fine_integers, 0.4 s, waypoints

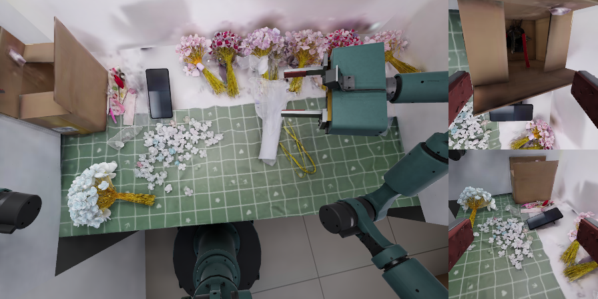R 453 -171 326, 19 92 -34, 98 -20 1, 73. L 541 403 312, 39 10 -91, 92 3 40, 68. Camera 287 -20 661, 19 -5 -98, -8 -100 4
45338,-17093,32572,-16320,-13408,-11457,7348,54106,40267,31243,19839,20757,5131,6788

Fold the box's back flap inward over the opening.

done
